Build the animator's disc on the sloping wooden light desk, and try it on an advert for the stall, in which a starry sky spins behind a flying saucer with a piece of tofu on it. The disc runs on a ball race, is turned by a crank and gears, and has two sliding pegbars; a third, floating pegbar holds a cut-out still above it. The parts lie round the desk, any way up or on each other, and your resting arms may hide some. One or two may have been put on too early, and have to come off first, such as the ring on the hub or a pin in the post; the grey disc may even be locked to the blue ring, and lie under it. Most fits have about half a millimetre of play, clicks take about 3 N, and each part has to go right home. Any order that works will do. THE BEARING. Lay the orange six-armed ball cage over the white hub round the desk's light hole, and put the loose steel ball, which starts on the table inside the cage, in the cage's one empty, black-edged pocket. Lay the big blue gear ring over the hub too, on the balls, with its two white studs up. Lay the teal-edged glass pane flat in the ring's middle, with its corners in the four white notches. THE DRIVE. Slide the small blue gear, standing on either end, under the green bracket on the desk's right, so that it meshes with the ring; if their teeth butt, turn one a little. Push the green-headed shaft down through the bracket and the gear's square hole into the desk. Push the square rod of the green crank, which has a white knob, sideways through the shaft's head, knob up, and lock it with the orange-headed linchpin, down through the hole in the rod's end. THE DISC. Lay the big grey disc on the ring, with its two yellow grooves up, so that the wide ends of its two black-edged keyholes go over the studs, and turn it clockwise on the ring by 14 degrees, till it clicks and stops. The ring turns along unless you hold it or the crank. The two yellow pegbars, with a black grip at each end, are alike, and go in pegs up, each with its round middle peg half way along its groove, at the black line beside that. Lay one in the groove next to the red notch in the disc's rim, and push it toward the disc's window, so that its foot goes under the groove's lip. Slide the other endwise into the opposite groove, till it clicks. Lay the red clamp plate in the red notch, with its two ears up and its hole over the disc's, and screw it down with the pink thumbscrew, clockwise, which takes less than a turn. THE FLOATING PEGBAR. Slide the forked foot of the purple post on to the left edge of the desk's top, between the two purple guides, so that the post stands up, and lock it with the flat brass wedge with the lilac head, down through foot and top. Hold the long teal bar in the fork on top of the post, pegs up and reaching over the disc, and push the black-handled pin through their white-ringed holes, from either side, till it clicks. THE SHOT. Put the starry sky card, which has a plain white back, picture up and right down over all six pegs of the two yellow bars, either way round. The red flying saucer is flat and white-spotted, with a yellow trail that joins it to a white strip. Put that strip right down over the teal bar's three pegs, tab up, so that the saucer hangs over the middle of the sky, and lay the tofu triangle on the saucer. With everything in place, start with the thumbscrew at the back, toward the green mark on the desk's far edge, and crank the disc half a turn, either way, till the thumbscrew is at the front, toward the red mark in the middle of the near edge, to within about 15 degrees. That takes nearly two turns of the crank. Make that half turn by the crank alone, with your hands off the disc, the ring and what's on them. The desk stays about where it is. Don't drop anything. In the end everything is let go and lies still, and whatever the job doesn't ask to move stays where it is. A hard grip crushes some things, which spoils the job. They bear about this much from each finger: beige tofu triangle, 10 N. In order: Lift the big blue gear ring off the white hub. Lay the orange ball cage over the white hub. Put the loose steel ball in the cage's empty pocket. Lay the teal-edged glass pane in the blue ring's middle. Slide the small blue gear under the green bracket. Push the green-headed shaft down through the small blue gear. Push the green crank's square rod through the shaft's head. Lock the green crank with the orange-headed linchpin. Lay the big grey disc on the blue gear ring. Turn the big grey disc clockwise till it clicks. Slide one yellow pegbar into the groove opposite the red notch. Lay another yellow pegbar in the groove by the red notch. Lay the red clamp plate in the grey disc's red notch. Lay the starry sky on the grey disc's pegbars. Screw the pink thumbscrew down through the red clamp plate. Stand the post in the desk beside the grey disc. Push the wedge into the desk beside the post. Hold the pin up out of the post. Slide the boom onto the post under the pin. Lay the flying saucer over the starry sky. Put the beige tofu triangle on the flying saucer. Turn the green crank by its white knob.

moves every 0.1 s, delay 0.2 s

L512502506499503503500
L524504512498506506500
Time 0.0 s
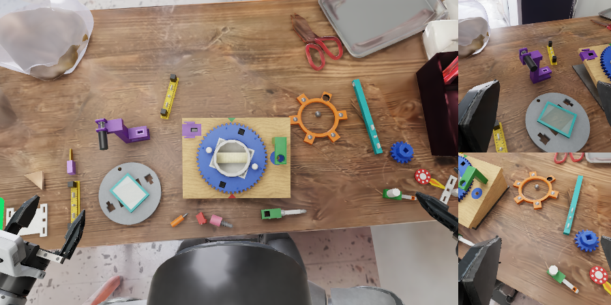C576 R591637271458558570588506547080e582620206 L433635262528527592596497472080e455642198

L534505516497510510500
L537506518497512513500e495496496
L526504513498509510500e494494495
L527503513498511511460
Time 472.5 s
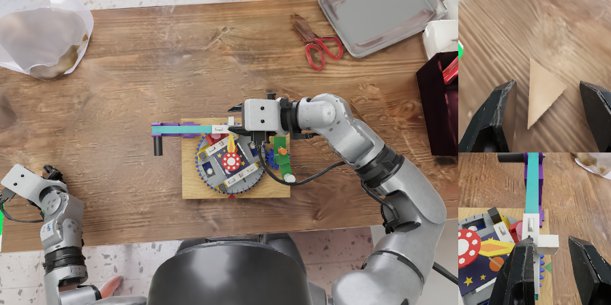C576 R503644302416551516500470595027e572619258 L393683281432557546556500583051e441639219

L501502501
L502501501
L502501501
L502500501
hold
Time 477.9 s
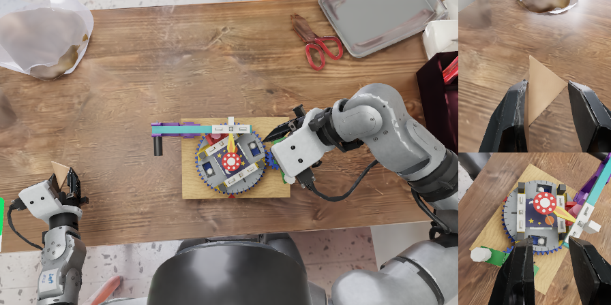C576 R523632283442582494444466576027e582601253 L419664282475534591596493528032e440630197

R525518480499491488500 L530485498507521506500
R520523484499493491500 L530485498507522506500
R510525491499496495500e502497495 L531488496505522505500
R503526497499499497500e500500500 L531488496505522505500
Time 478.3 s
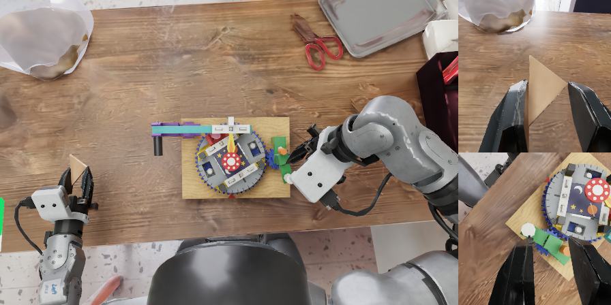C576 R532637275457590488431476568027e584599249 L430659282499525597600498502032e440629195

R500519499 L531490496505521506500
R501512499 L531489496505521506500
R502505500 L531490495503521507500
R501503500 L531490496503521507500
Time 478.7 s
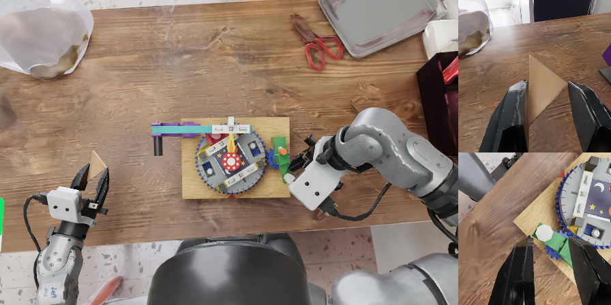C576 R533643275460591487429478567027e584599248 L442655282524520595596506474032e439627196

R501503500 L533490496503521507500e497499504
R501503500 L533490496503521506500e497500505
R501503500e500494500 L533489496502521507500
R501502500e500493500 L532490497501520508500
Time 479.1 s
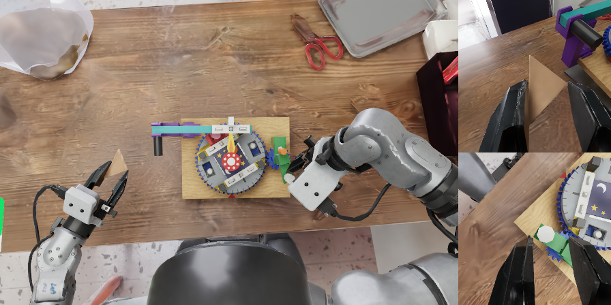C576 R532643275460591487429478567027e584599248 L454651281548519586585516449032e436625198

R501501499 L534491497501520508500
R500501497 L535492496500520508500
L535492496499520508500
L536493496499520509500
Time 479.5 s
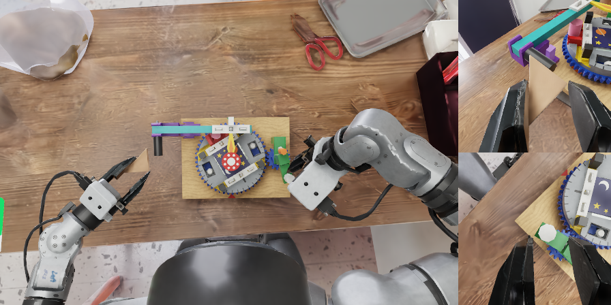C576 R533644275461591487429479567027e584597248 L466647281566524571566526429032e433623203

L536493497498520509500
L536495496497519509500
L537496496496519509500e495499531
L538497496495518510500
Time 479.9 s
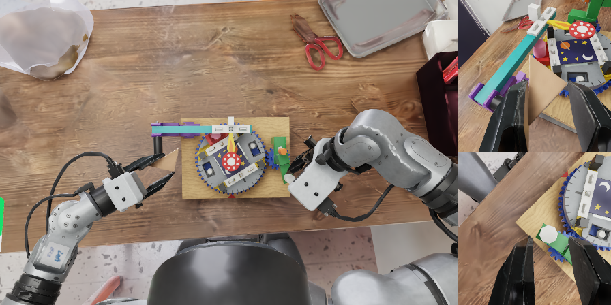C576 R533644274460591487429479567027e584597248 L480643281579534551541534415032e429621213

L538499496494518511500
L536503494492517511500
L523506494492511507500
L520509494492509506500
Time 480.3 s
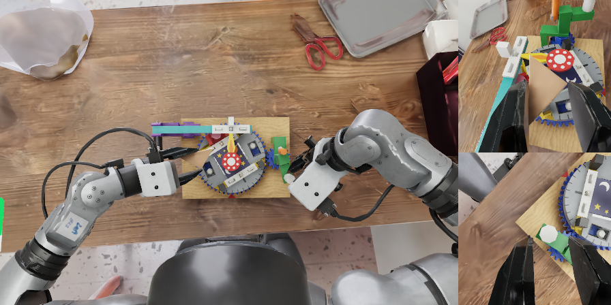C576 R533644274460591487429479567027e584597248 L494639282584545531514537408032e429621227

Re499494501 L519506497493508506500
Re499494501 L518503499496507505500
L513507500495505505500
L511507501496505504500
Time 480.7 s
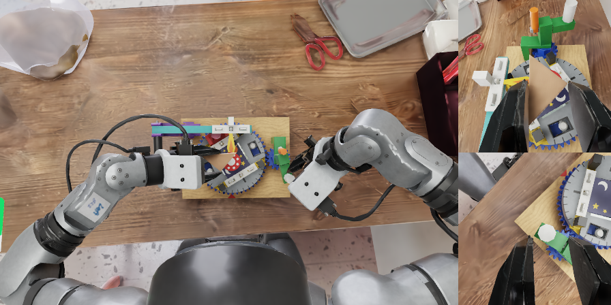C576 R533643275460591487429478567027e584596248 L501641280583553518501532405032e431622237

L510505503497504503500
L505507503498502502500
L503507504
L501506504
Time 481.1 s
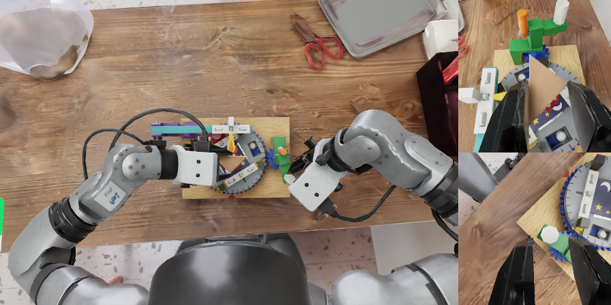C576 R533644274460591487429479567027e584596248 L505643280582557511494528404032e434623242

L502504504
L502503504
L502503504
L502503504
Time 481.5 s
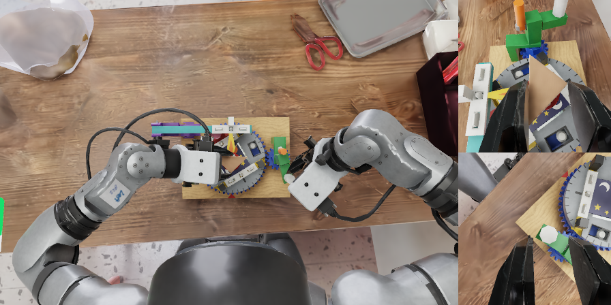C576 R533644274460591487429479567027e584596248 L505646281581558511493528404032e434624243

L502501503
L502499502
L501497502
L502497502
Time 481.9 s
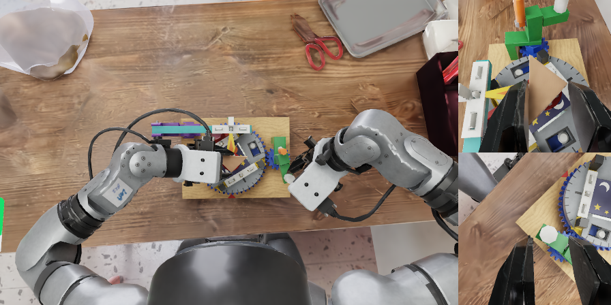C576 R533644274460591487429479567027e584596248 L505647281581558511493528404032e435625243

L502497502
L501497502
L501497502
L501497502
L500498502
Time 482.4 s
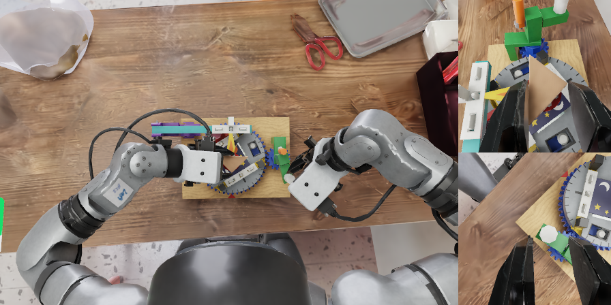C576 R533644274460591487429479567027e584596248 L505647281581557511493528404032e435625243

hold
hold
hold
hold
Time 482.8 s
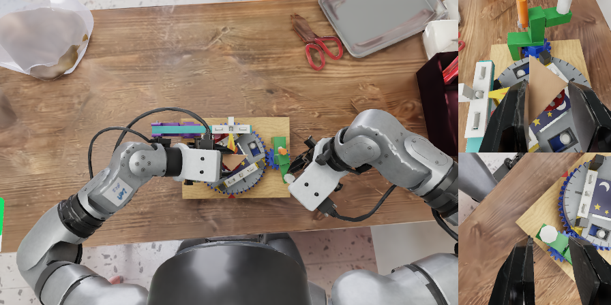C576 R533644274460591487429479567027e584596248 L505647282581557512494528404032e435625243

L500502500500501501500
L500504501
L500506501
L500507500500500502500
L500508500
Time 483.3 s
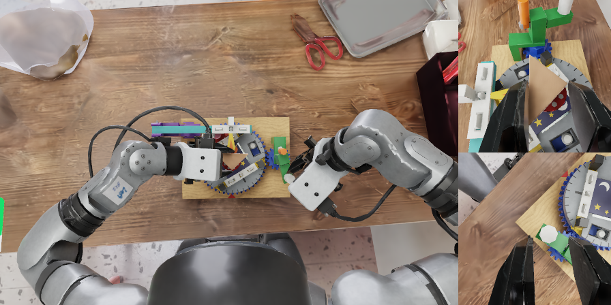C576 R533644274460591487429479567027e584596248 L505647282581557511494528404032e435625243

L500506500
L500506500
L499507500
L499506500
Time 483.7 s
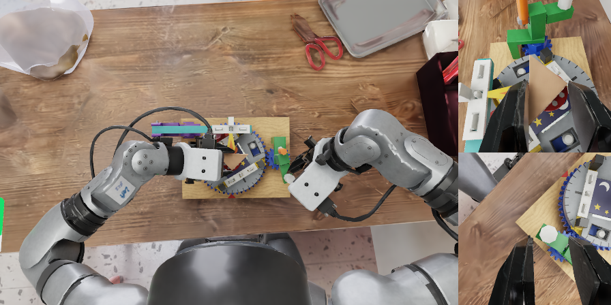C576 R533644274460591487429479567027e584596248 L505648283581558512493528404032e436625243

L500504500
L500503499
L500503499
L499502499
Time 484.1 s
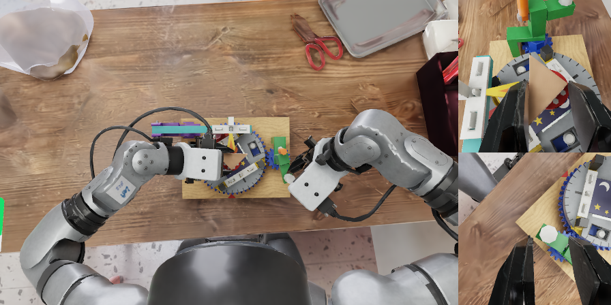C576 R533644274460591487429479567027e584596248 L505649283581558512493529404032e436626243

L499502499
L500502499
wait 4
L500500500500500501514
L500500500500500501512
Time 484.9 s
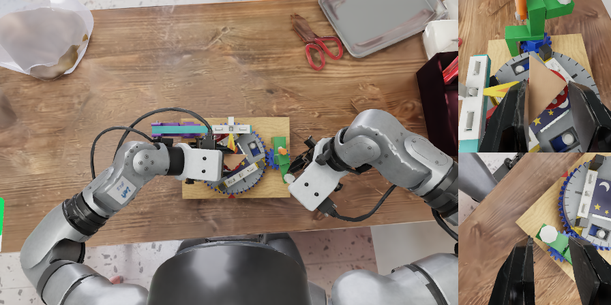C576 R533644274460591487429479567027e584596248 L505650283580558512493528404032e436626243

L500500500500501500506
hold
hold
hold
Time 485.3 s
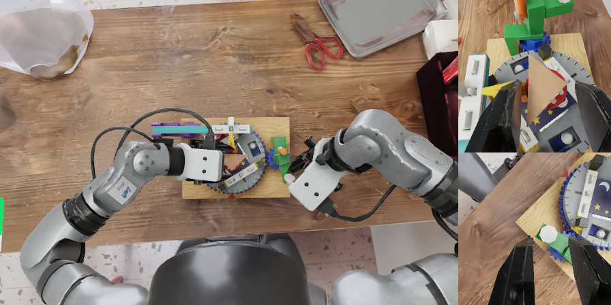C576 R533644274460591487429479567027e584596248 L505650283580558511493528404043e436626243

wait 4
R498508501 L494489498
R496517502 L488478495
R497519503 L482468496499496496500
R499517503 L481463497498494493500
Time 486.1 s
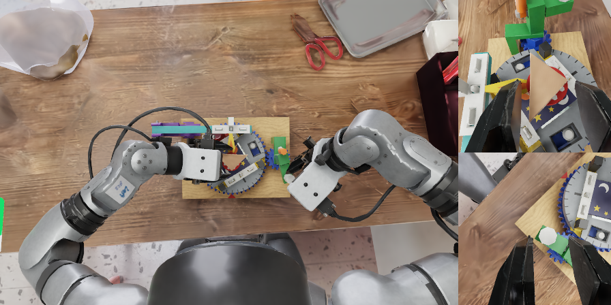C576 R532646274459590486429478567027e584597249 L503647282579560512492529405043e434624242

R500512502 L483467499497493492500
R500508501 L482474502497490489500
R500504501 L479482504496486487500
R500502500 L477487508496483486500
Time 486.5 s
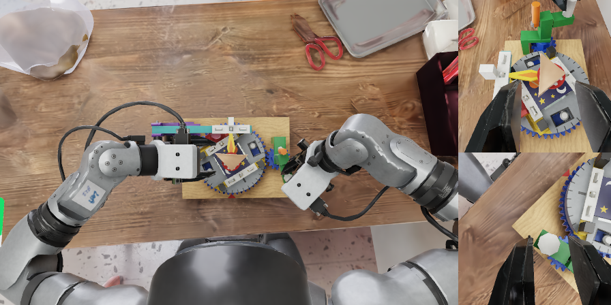C576 R531650275460590486429478567027e583599250 L496637282583554517503526404043e430619236

L477488511497482486500
R500502500500500499472 L477492512496481486500e499508476
R501502500500500499472 L477494512496481487500e501510478
R501501500500500499484 L477496512495481488500
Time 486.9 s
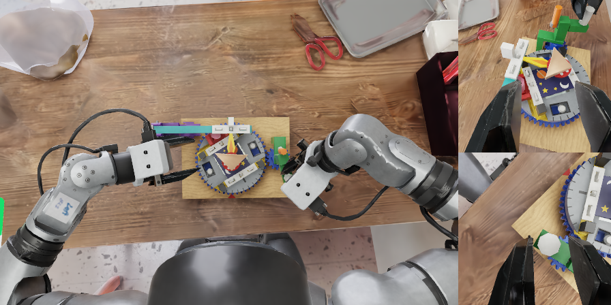C576 R531650275460590486429479568017e583599250 L488636284585542532527517405043e428619227

R501501500500500499484 L477500512494481489500
R501501500500501499484 L477503511494480489500
L477505511493480489500
L476507510493480490500
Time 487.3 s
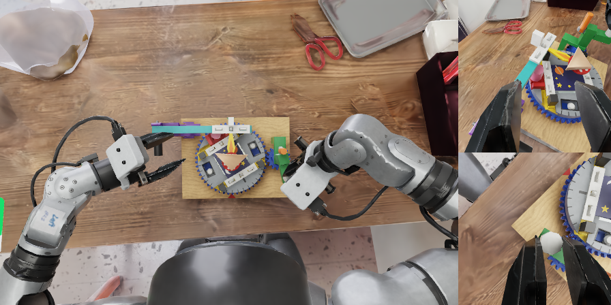C576 R531650275460590486429479567016e583599250 L480636287581533549550506414043e429623220

L476509510492480490500
L475512510491480491500
L475513510491480491500
L475516509492482492500
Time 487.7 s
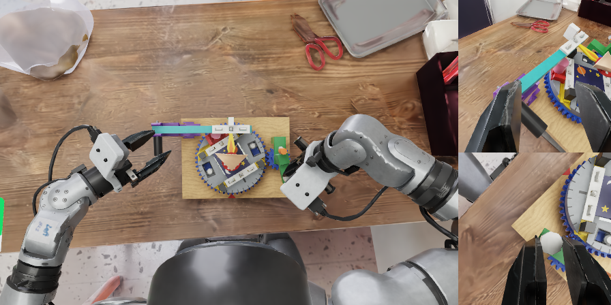C576 R531650275460591487429479568016e583599250 L472640291570529565570492429043e431626215

L477516507492484493500
L484512504494490496500
L487511503495493497500
L488511502496494498500
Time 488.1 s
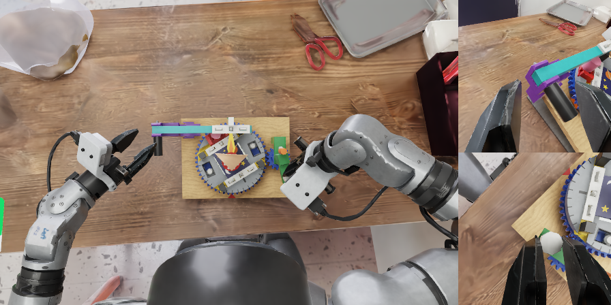C576 R531650275460591487429479568016e583599250 L464644294559529575581482444043e432628213

L488511502496494497500
L492508501497496498500
L494508500498497499500
L495507500
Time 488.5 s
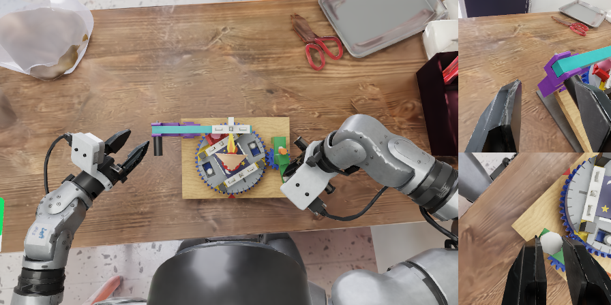C576 R531650275460591487429479568016e583599250 L460648295554530578584478450043e433629212

L495507500
L496507500498499500500
L496506499
L496506499
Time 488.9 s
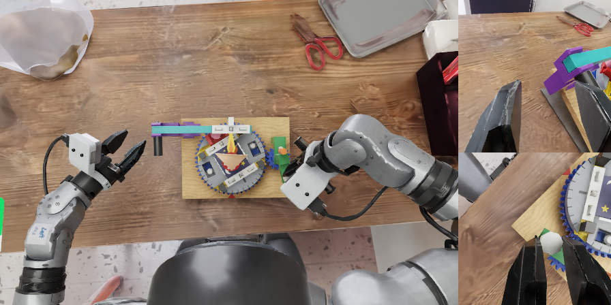C576 R531650275460591487429479568016e583599250 L458649296553530579585477452043e433630212

L496506499
L498505499499500499500
L499503499
L500502498
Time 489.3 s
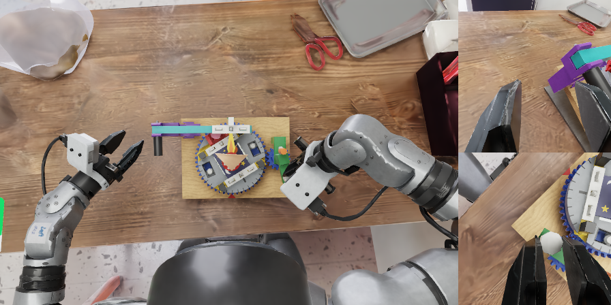C576 R531650275460591487429479568016e583599250 L457650296553531579585476453043e433630213

L501502498
L501501498
L501502498
L500501498
L501501499
hold
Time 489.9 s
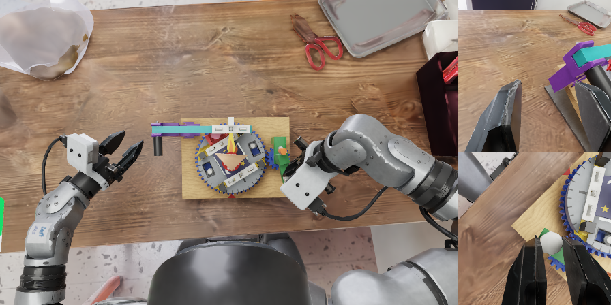C576 R531650275460591487429479568016e583599250 L457651296553531579585475453043e434630213

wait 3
R505500502
R508499503500500500490
R512498505
R515497508
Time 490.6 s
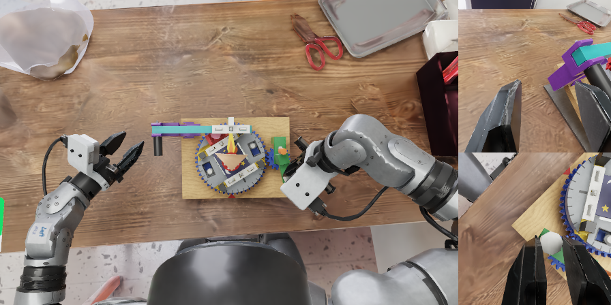C576 R532650275460591487429478567016e583599250 L457651296553531579585476453043e433630213

R514496511
R513496513
R510496515
R507496515
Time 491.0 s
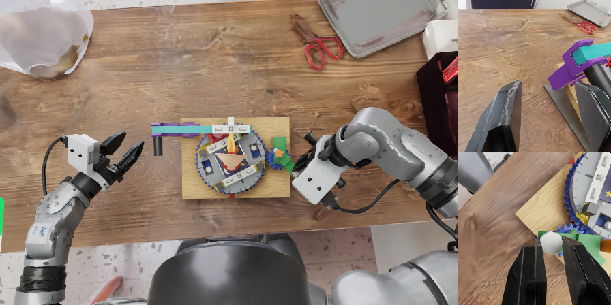C576 R536649278460591486428478566016e584599250 L457651296553531579585476453043e433630213

R505497512
R502497511
R501498509
R500498509
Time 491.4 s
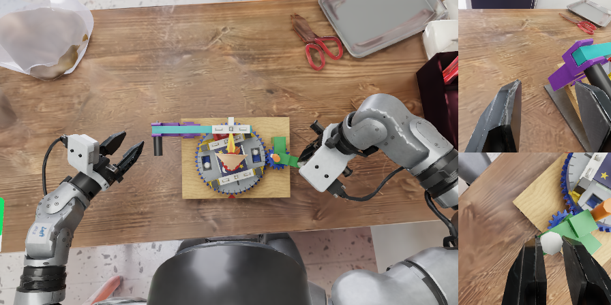C576 R538648282460591486428479566016e583600251 L457651296553531579585476453043e433630213

R500498509
R500498507
R499498507
R498498507e497495506
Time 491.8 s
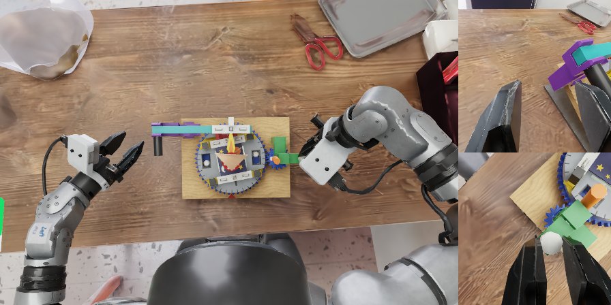C576 R538648285461591486428479566016e582600253 L457651296553531579585476453043e433630213

R498498507e497494505
R499500502
hold
hold
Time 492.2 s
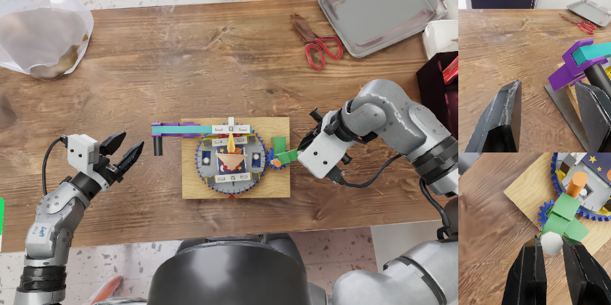C576 R538647287461591487428479566016e581599254 L457651296553531579585476453043e433630213

hold
R498498505
R496496510500500500490
R490495515
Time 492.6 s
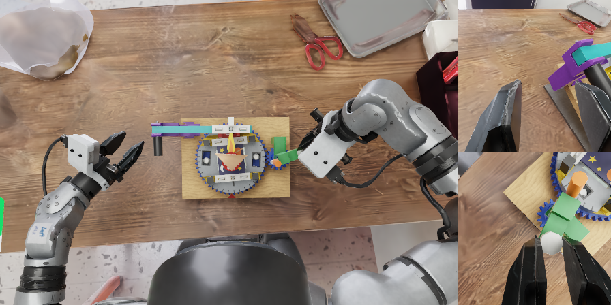C576 R538647287461591487428479566016e580599255 L457651296553531579585476453043e433630213

R485494516
R480495514
R477496510
R477498503e490494511
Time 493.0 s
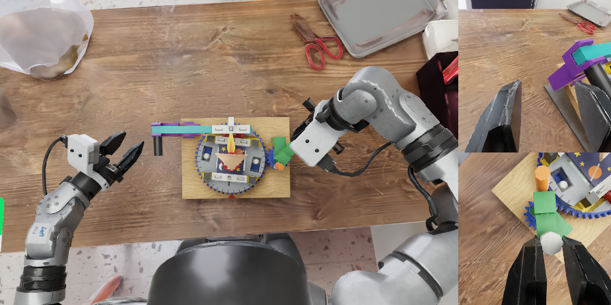C576 R533646292461591487429479567016e577600259 L457651296553531579585476453043e433630213

R476499498e491493509
R476501492
R476502487
R481504481
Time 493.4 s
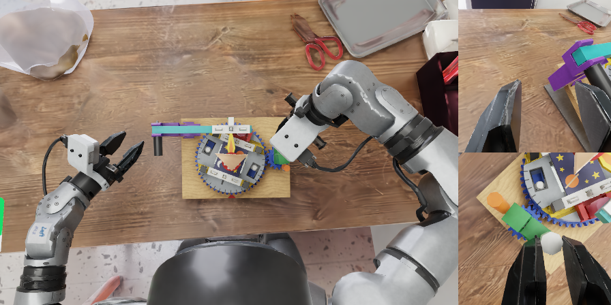C576 R526646292462592488429480567017e574599262 L457651296553531579585476453043e433630213

R485505477
R493505475
R498506474
R505505476
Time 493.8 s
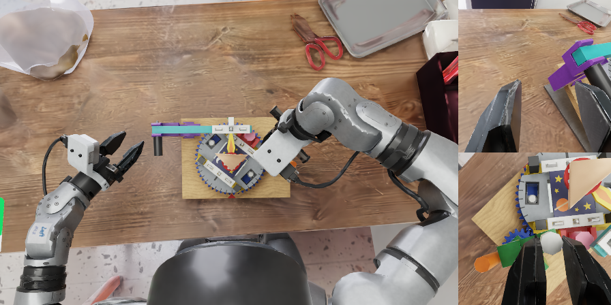C576 R521647286461591488429478567017e575598261 L457651296553531579585476453043e433630213

R510505476
R515504480
R519503484
R521500491
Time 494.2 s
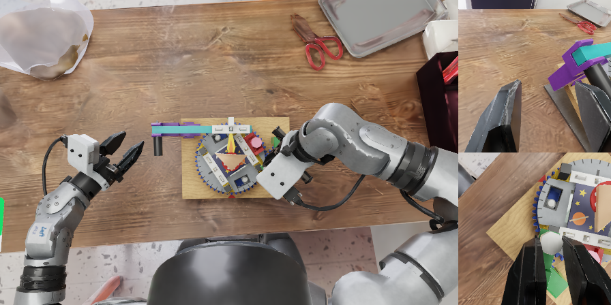C576 R524649277461591487429479567017e579597257 L457651296553531579585476453043e433630213

R522499496
R521497502
R520496507
R517495513
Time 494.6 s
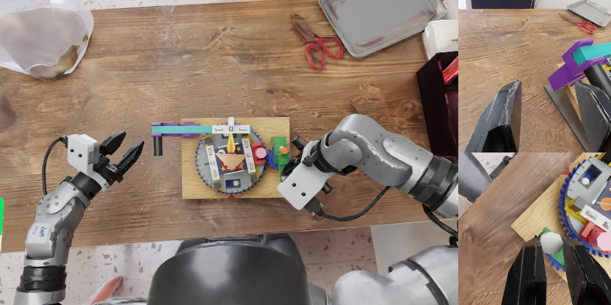C576 R532650275461591487430479568017e582595251 L457651296553531579585476453043e433630213

R516493518
R511493522
R507492524
R500492525
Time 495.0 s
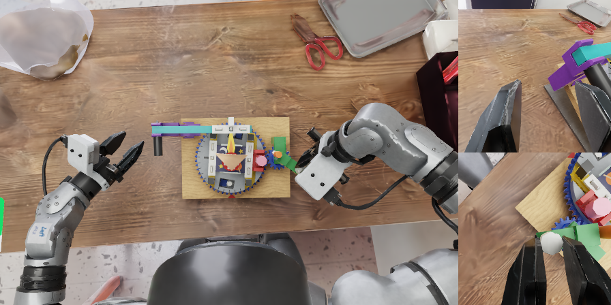C576 R538649281461591487428479566017e582595251 L457651296553531579585476453043e433630213

R496492525
R489492522
R485493520
R480494515
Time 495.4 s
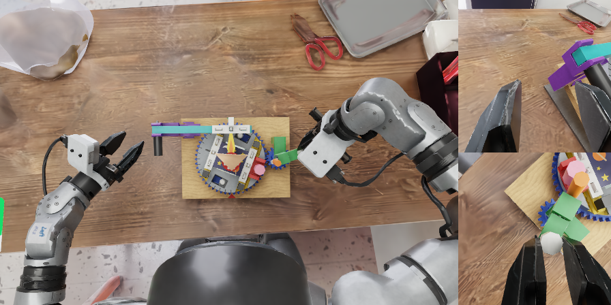C576 R537646289462591486427479566017e579597256 L457651296553531579585476453043e433630213

R477496511
R476497504
R475498500
R476500494
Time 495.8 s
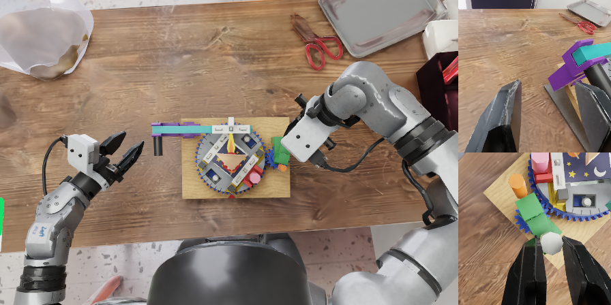C576 R530645293461591487429480567017e575598261 L457651296553531579585476453043e433630213

R477501489
R482503484
R484504479
R491504477
